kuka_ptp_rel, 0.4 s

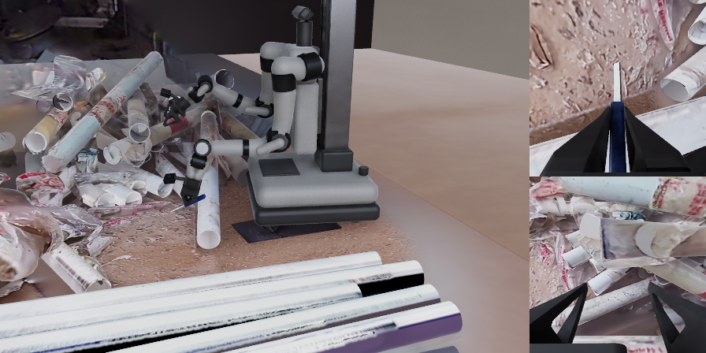R joints 0 19 4 -126 8 73 0, 592 -277 349, 74 -12 -66, 3 -98 21, 89. L joints 7 -3 -3 -97 -18 73 -32, 500 99 107, 25 -35 -90, -19 -93 31, 19. Torso joints 60. Base. Camera 406 2010 901, -10 -93 -34, -99 11 0

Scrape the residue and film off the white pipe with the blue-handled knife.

L: PTP_REL {A1 8.13, A2 6.28, A3 3.59, A4 -19.24, A5 4.94, A6 11.94, A7 -5.54}
L: GRIP(0.0)
